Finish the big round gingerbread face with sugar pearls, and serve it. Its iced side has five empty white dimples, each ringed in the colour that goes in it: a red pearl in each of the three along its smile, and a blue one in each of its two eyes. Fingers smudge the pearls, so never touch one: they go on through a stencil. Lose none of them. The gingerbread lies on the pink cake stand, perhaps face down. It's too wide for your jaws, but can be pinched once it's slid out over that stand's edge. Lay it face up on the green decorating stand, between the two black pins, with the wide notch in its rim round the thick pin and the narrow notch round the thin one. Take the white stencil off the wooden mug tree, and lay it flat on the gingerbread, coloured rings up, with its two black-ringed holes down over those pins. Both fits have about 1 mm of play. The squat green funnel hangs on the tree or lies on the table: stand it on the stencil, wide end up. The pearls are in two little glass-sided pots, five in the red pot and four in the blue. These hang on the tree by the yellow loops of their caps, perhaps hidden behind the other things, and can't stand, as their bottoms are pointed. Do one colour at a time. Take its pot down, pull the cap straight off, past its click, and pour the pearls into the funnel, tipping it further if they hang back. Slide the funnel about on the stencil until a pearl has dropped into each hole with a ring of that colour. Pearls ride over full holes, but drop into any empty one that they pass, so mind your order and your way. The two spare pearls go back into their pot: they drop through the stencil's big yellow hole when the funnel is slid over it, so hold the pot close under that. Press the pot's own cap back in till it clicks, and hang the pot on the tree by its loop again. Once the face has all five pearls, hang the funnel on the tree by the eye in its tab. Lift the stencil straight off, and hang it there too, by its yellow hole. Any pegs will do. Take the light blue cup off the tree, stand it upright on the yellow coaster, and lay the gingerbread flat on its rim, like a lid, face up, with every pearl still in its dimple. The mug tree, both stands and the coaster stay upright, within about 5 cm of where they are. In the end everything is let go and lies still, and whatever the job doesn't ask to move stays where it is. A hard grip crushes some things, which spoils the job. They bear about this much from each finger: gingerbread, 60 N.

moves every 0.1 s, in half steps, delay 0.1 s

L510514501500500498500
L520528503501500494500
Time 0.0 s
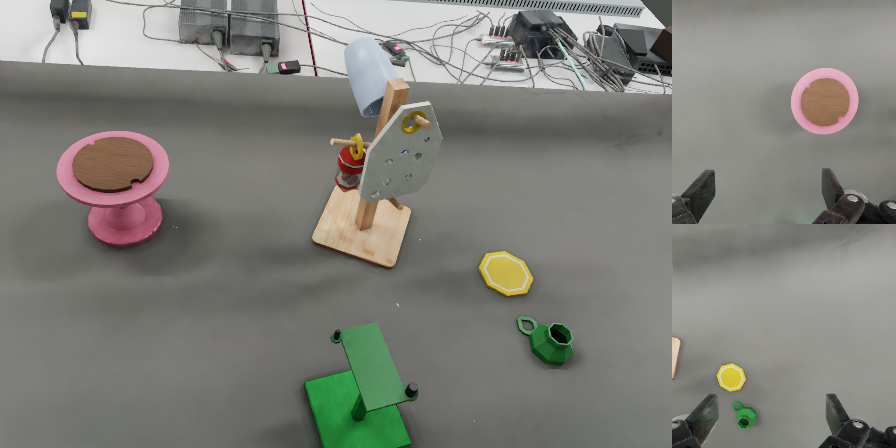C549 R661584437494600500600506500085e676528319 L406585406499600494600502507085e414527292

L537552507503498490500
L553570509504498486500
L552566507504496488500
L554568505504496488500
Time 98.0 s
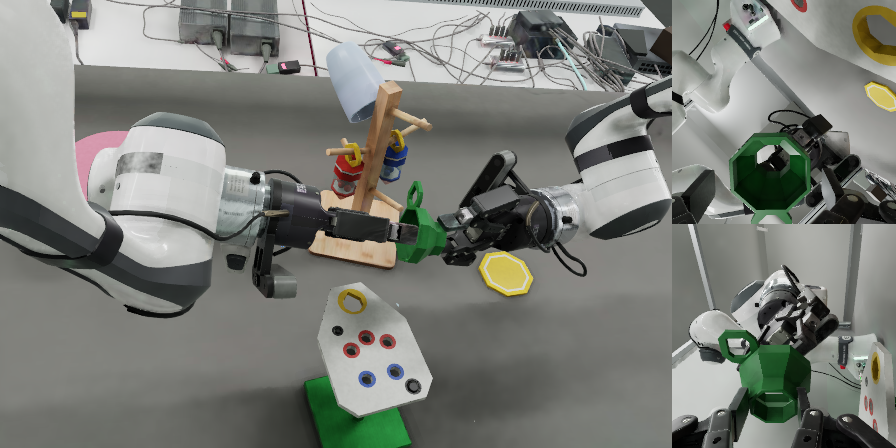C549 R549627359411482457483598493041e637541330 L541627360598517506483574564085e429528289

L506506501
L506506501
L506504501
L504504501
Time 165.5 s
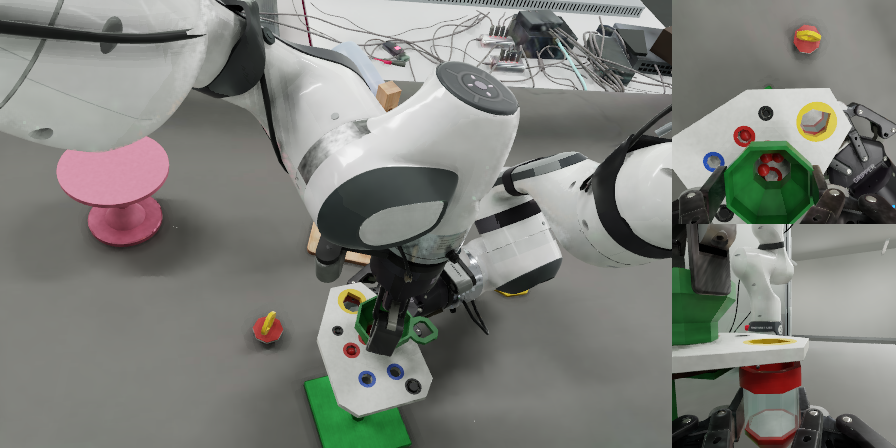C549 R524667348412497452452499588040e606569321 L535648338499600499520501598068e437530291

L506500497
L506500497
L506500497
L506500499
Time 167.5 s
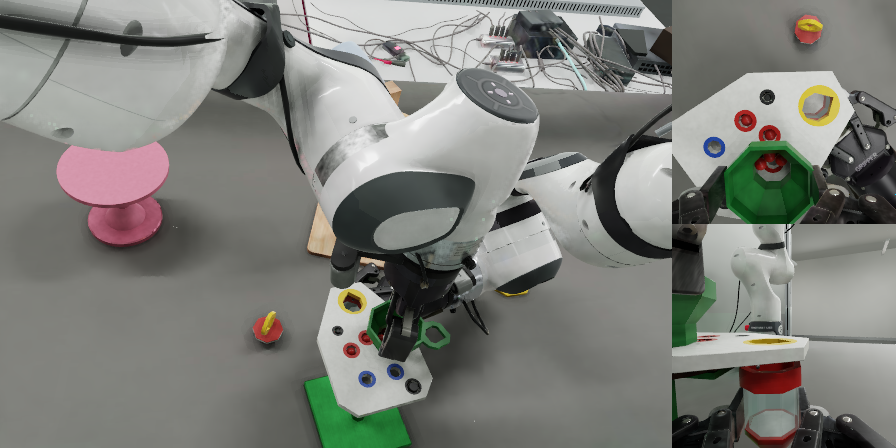C549 R524667348412497452452499588040e606569321 L539648337499600499520501598068e438531293

L506500499
L504500499
hold
hold
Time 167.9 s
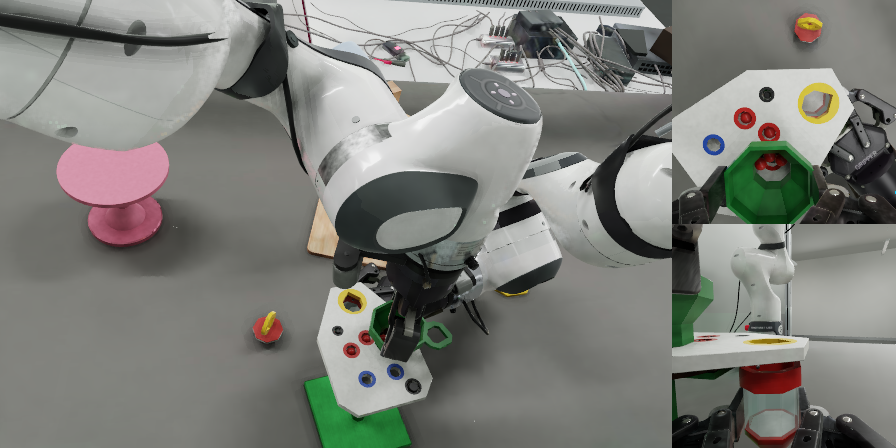C549 R524667348412497452452499588040e606569321 L539648337499600499520501598068e438532294

hold
hold
hold
hold
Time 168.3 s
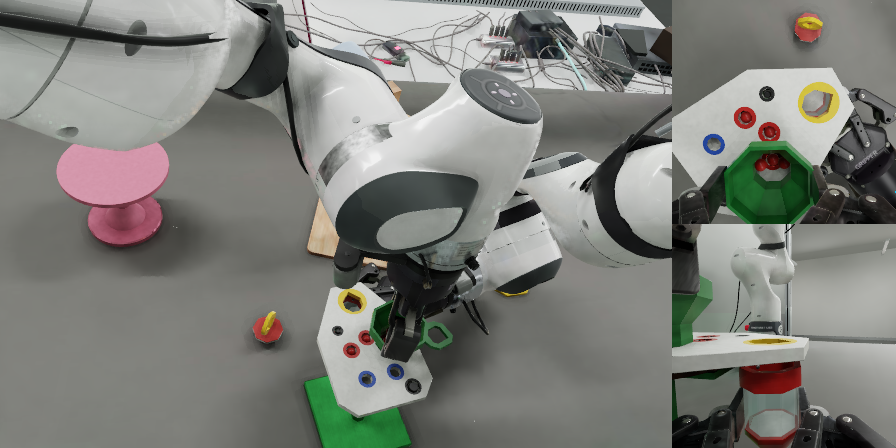C549 R524667348412497452452499588040e606569321 L539648337499600499520501598068e438532294

hold
hold
hold
hold
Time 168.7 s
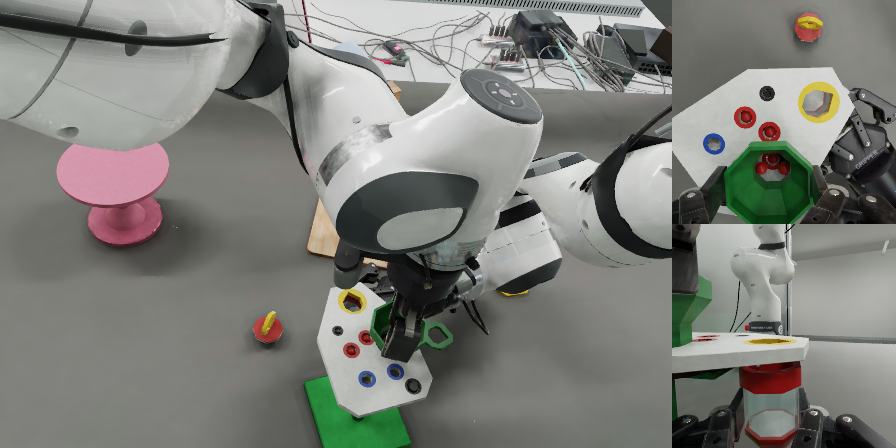C549 R524667348412497452452499588040e606569321 L539648337499600499520501598068e438532294

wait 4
L502500498
hold
L504500499
L506500499
L506500499
L506498499
L504498499
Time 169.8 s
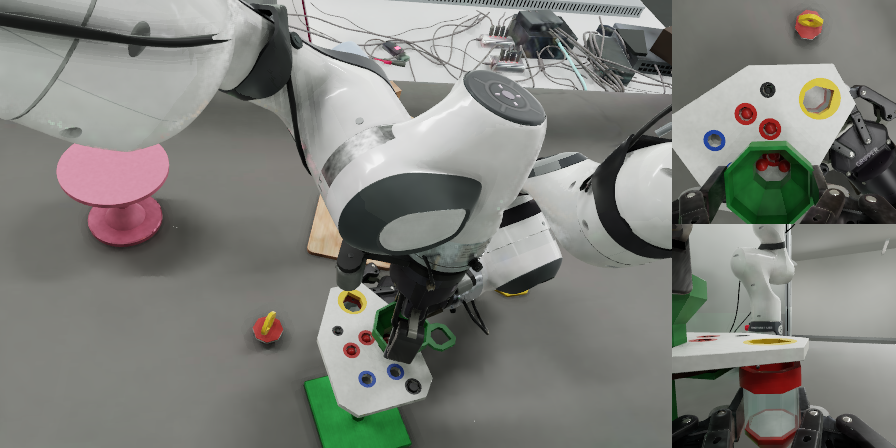C549 R524667348412497452452499588040e606569321 L540648336500600499520501598068e439532294

L504500501
hold
L500500502
L497498504
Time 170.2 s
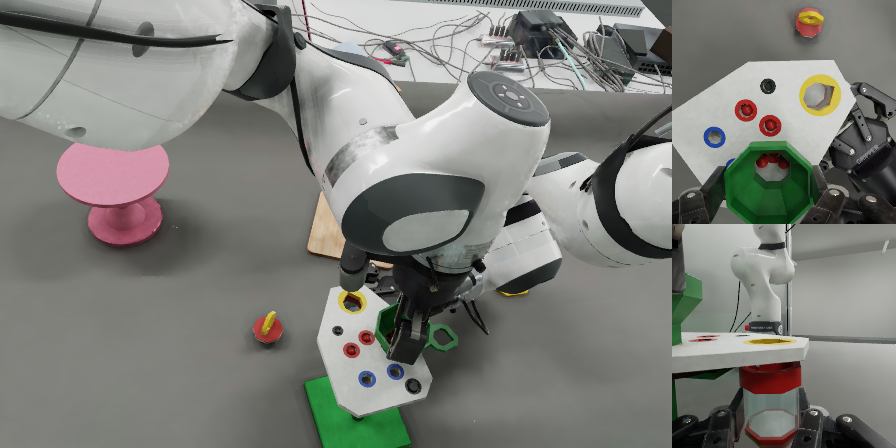C549 R524667348412497452452499588040e606569321 L541648336500600499520501598068e439532295

L496498503
L495500505
L495500505
L493498505
L493498505
L491498505
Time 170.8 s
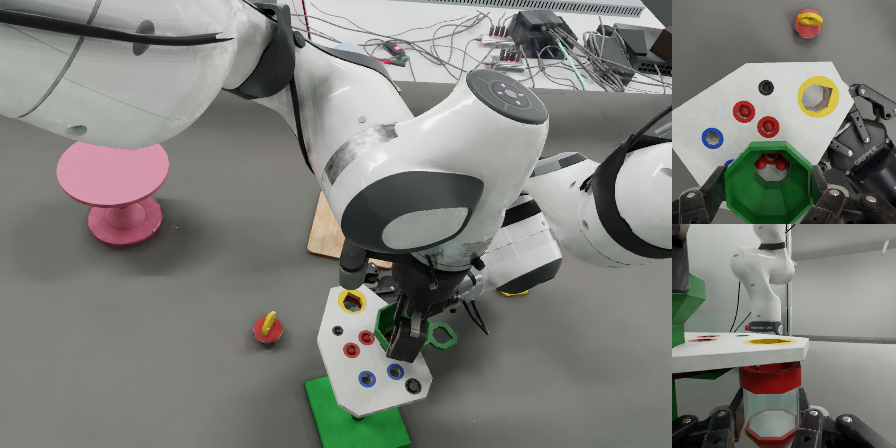C549 R524667348412497452452499588040e606569321 L541648337500600499520501598068e439532295

L491498505
L491498505
L489498505
L489498507
L487498506
L487498506
L487498504
L485498506
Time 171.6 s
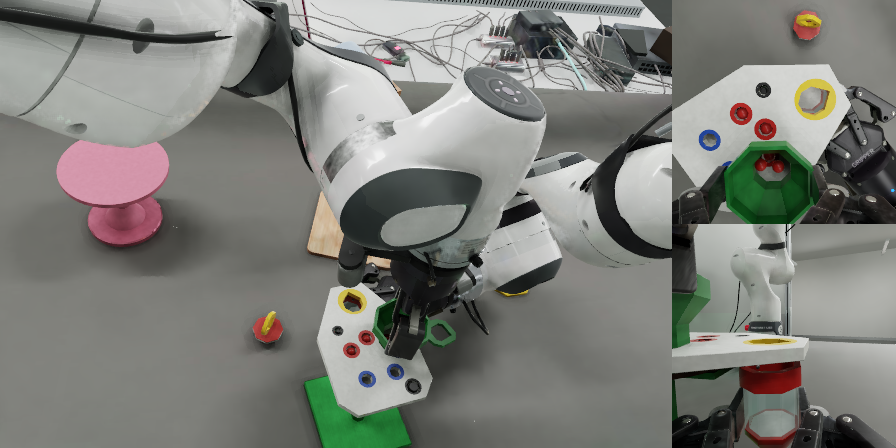C549 R524667348412497452452500588040e606569321 L540648338499600499519501598068e439532295

L485498506
L483498506
L483498506
L481498506
L481498506
L481498506
L481498506
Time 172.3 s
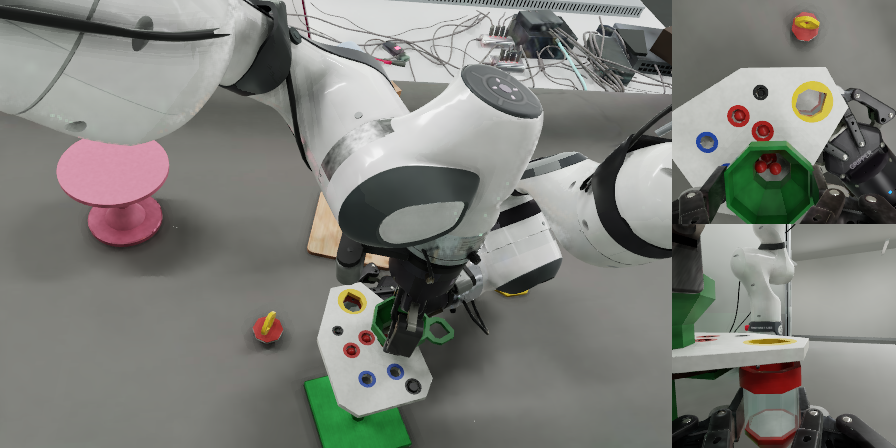C549 R524667348412497452452500588040e606569321 L540648338499600499519501598068e439532295

L479498505
L479498503
L480498501
L482498500
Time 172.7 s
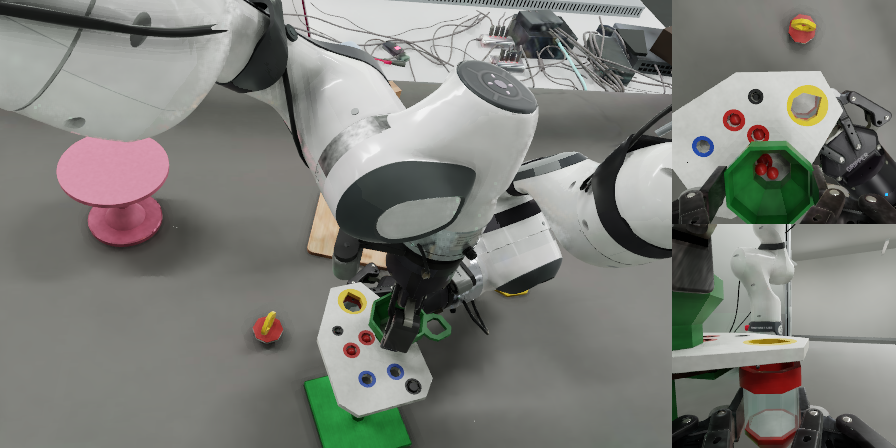C549 R524667348412497452452500588040e606569321 L539648340499600499520501598068e439532295

L480498499
L480498497
L480498497
L482498496
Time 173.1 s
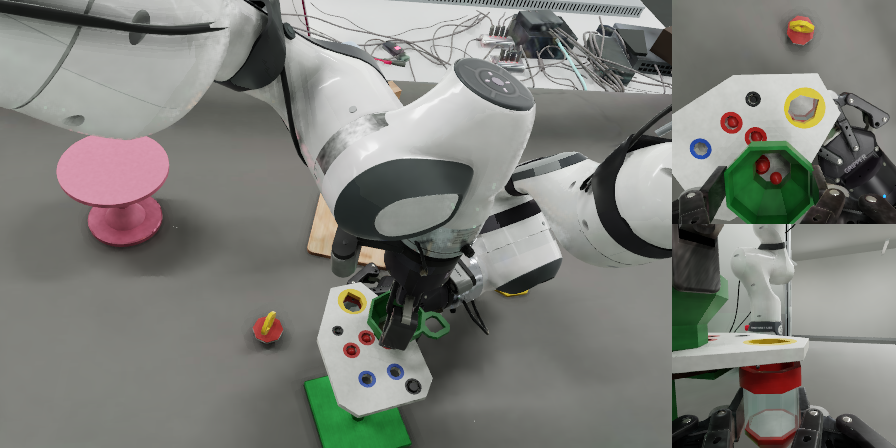C549 R524667348412497452452500588040e606569321 L539648341499600499520501598068e438532295

L483498494
L483498494
L483498494
L483498494
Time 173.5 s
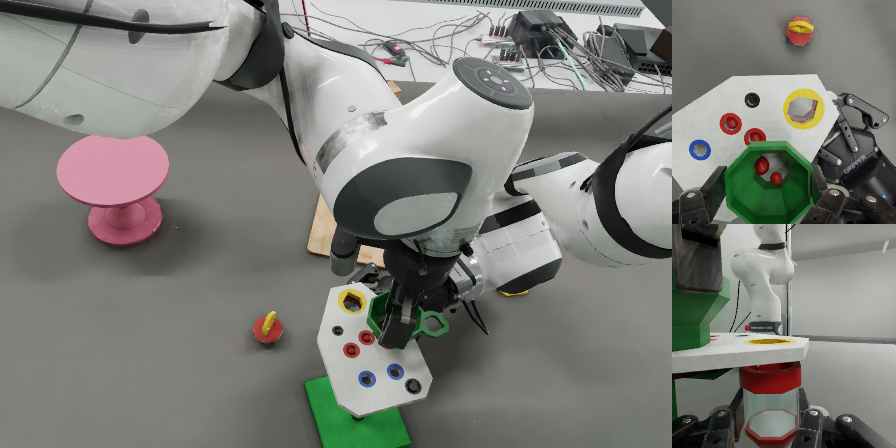C549 R524667348412497452452500588040e606569321 L538648341499600499520501598068e438532295

L487498494
L493500495
hold
L504500499e505498491
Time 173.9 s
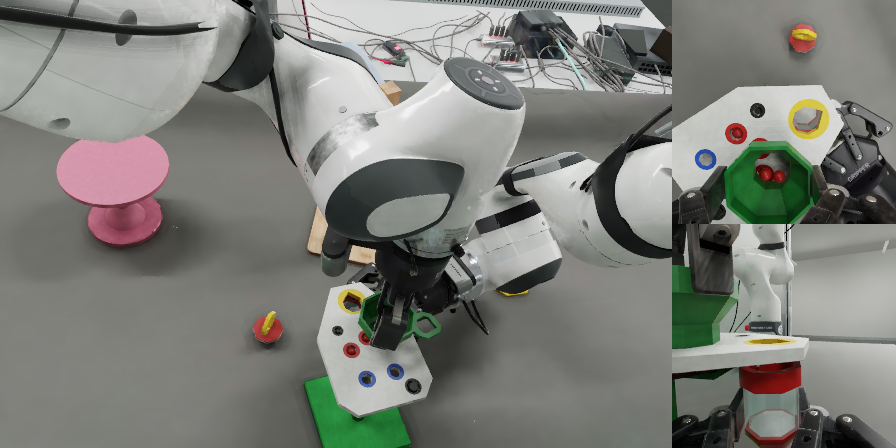C549 R524667348412497452452500588040e606569321 L536648340498600499520501598068e437531293

L508500501e507500495
L510500501
L510500499
L508500499
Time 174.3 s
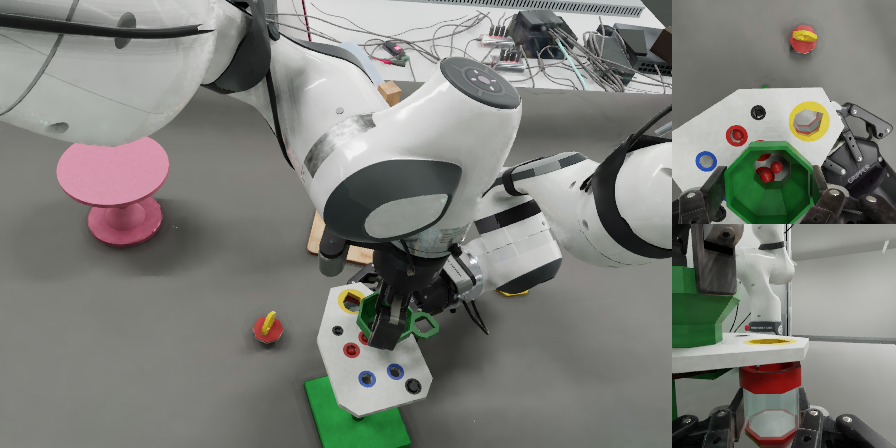C549 R524667348412497452452500588040e606569321 L536648340499600499520501598068e438531292

L508498499
L506498499
L504498499
hold
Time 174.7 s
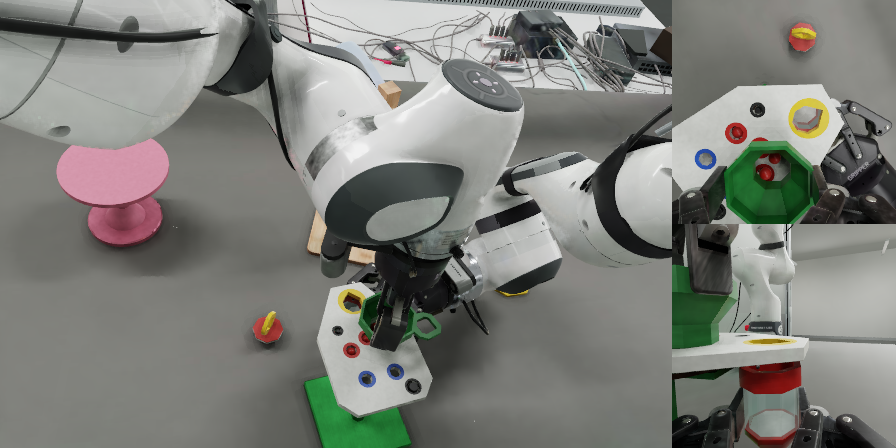C549 R524667348412497452452500588040e606569321 L536648340499600500520501598068e438531292

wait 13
L498502502
L497502504
L496502503
L496502503
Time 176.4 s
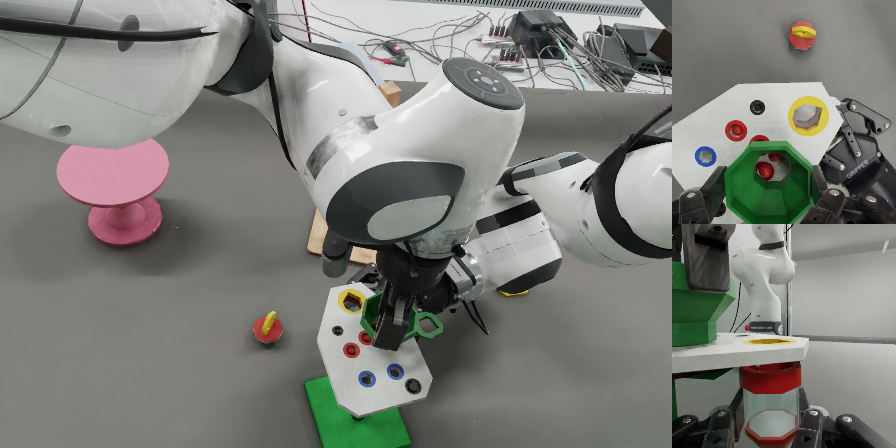C549 R524667348412497452452500588040e606569321 L537648340500600499520501598068e438531292

L496502503
L494502503
L493502505
L493502505
L491502505
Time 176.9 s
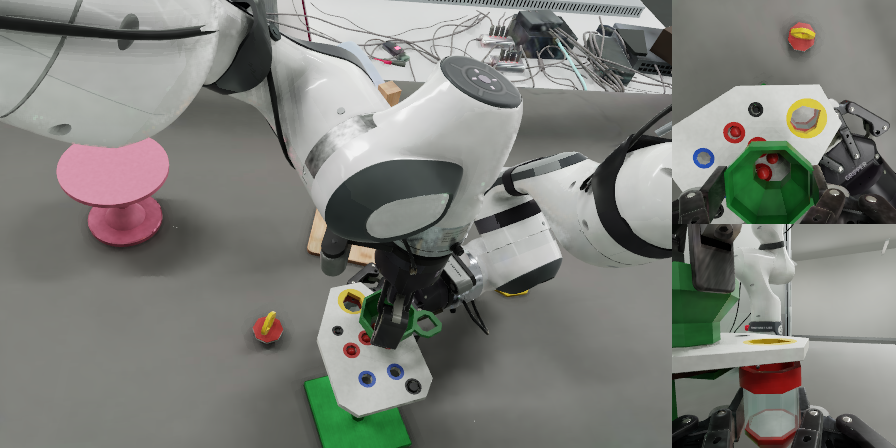C549 R524667348412497452452500588040e606569321 L536648341500600500520501598068e438531292

L491502505
L491500505
L491500505
L489500505
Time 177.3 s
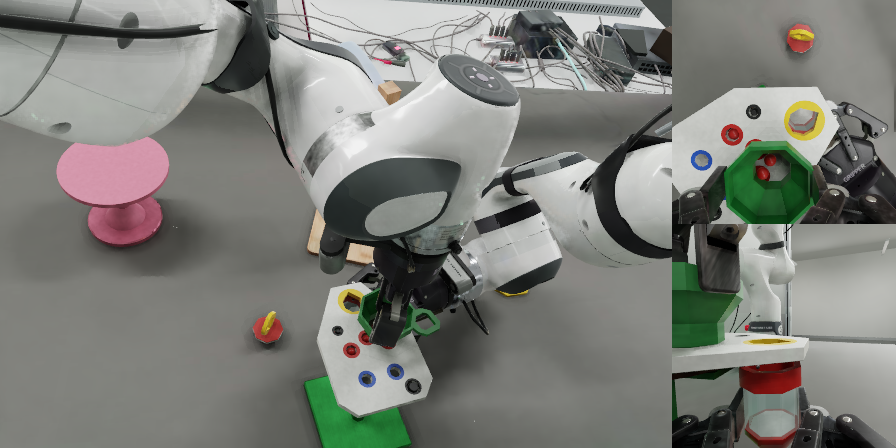C549 R524667348412497452452500588040e606569321 L536648341500600500519501598068e438531292

L489500505
L489500505
L489500505
L487500504
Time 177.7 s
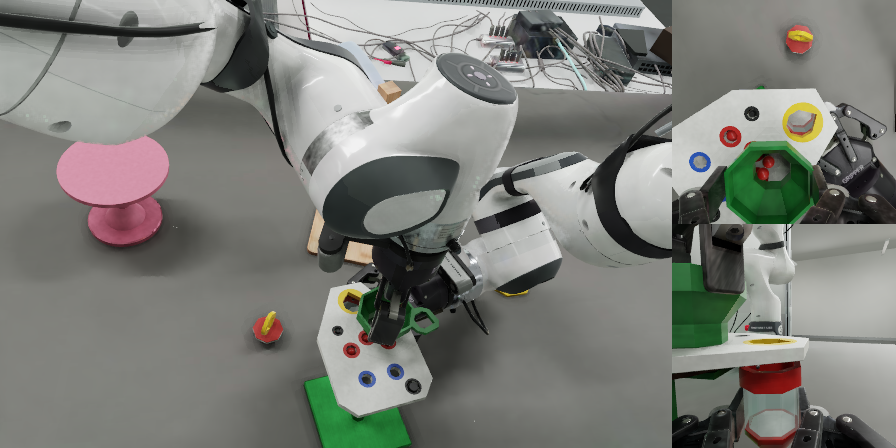C549 R524667348412497452452500588040e606569321 L535648342500600499520501598068e438531292

L487500504
L490500503
L490500501
L490500501
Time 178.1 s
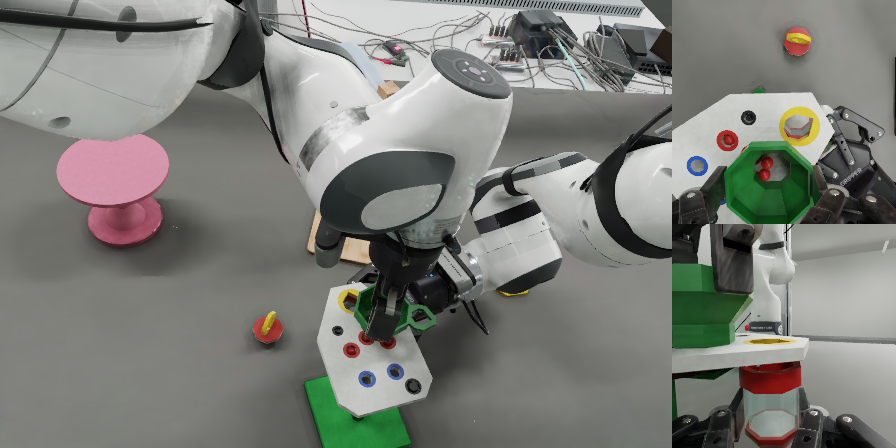C549 R524667348412497452452500588040e606569321 L535648343500600499520501598068e438531292

L490500501
L488500502
L488500502
L488500502
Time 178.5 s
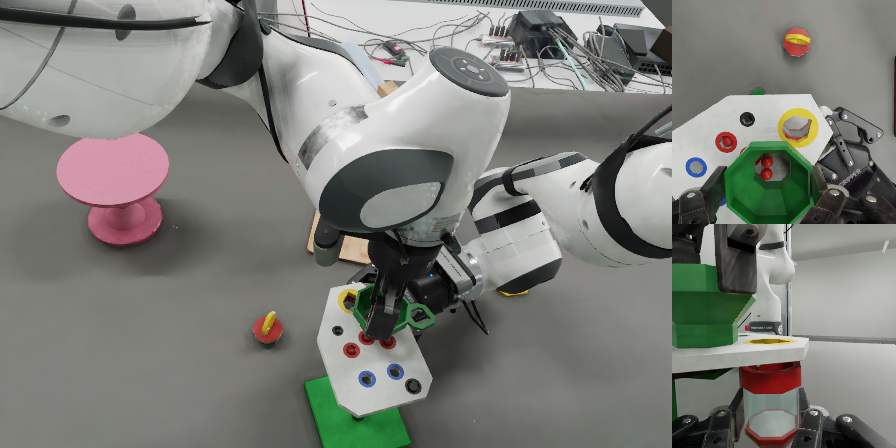C549 R524667348412497452452500588040e606569321 L534648343500600499520501598068e437531293

L488500500
L486500500
L486500500
L486500502
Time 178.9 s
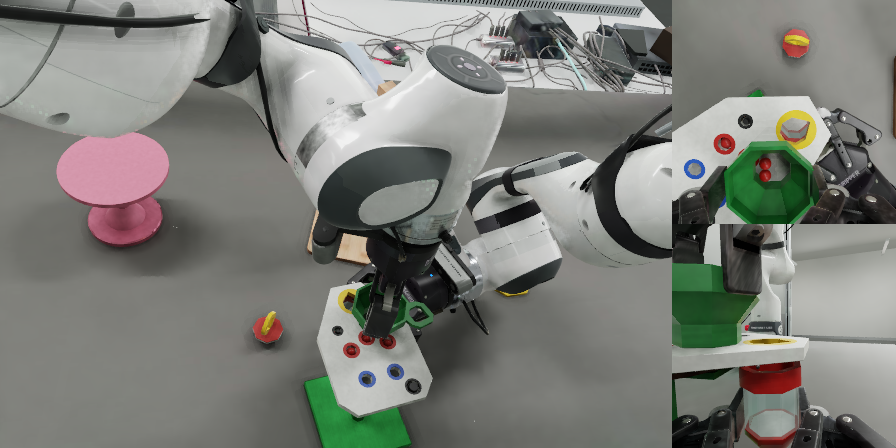C549 R524667348412497452452500588040e606569321 L534648344500600499520501598068e437531293

L486500502
L484500502
L484500500
L484500500
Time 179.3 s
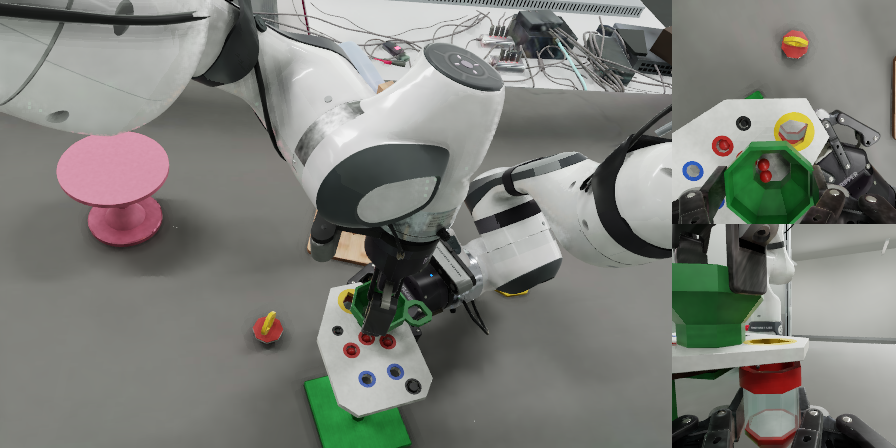C549 R524667348412497452452500588040e606569321 L534648344500600498520502598068e437531293

L484500500
L484500502
L484500502
L484500502
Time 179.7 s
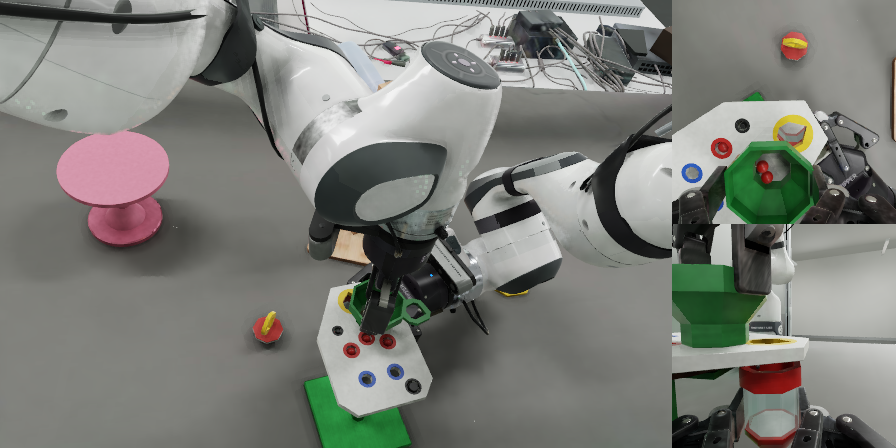C549 R524667348412497452452500588040e606569321 L533648345500600498520502598068e437531293

L484500502
L484500500
L484500500
L484500500
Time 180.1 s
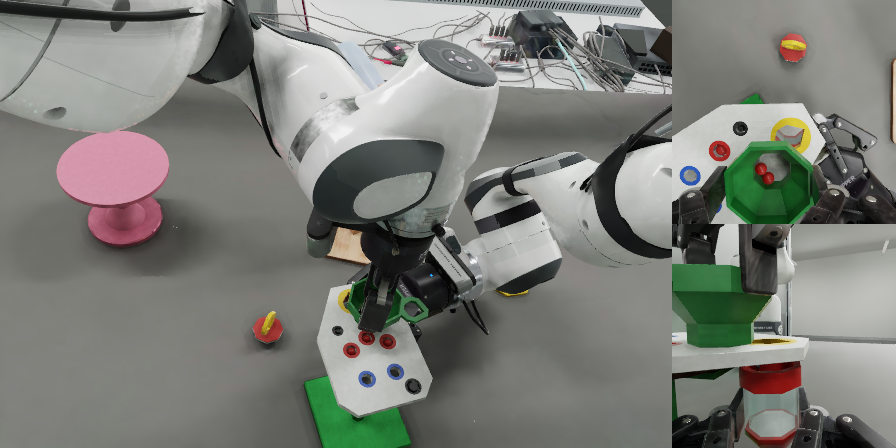C549 R524667348412497452452500588040e606569321 L532648345500600498520502598068e437531293

L484500498
L486500498
L486500498
L488500498
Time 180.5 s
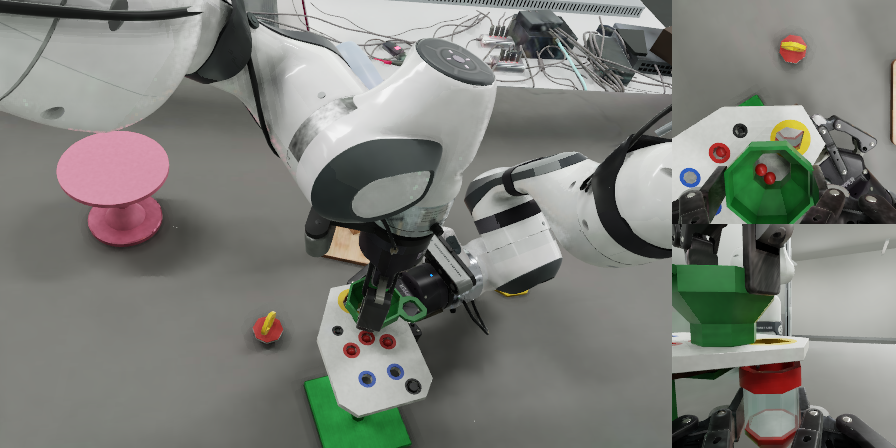C549 R524667348412497452452500588040e606569321 L532648346500600498520502598068e437531292

L490500499
L494500497
hold
hold
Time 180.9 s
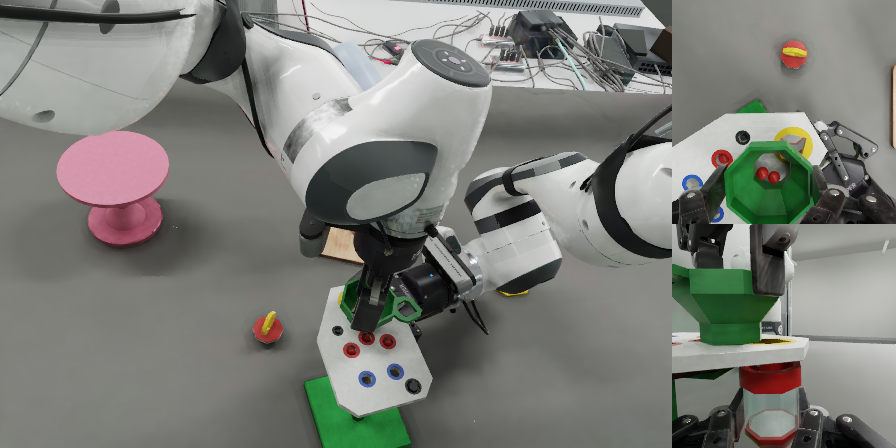C549 R524667348412497452452500588040e606569321 L530648345499600499520501598068e436530291

L504500501
L506500501
L506502501
L504502501
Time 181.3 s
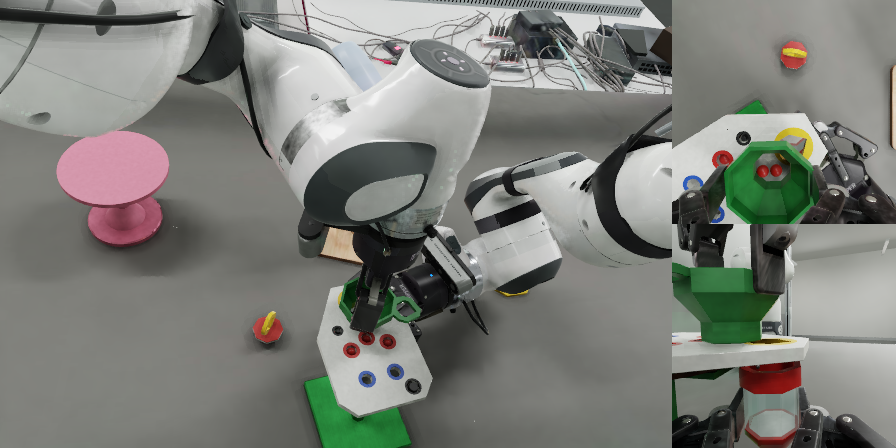C549 R524667348412497452452500588040e606569321 L530648345499600499520501598068e436530291

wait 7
L502502502
L499502504
L499502506
L499502506
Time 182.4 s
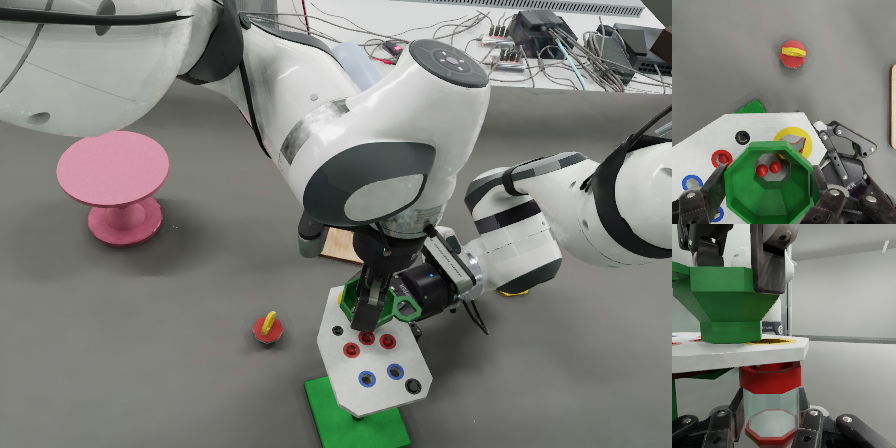C549 R524667348412497452452500588040e606569321 L530648345499600500520501598068e436530291

L499502506
L499502504
L499502504
L499502506
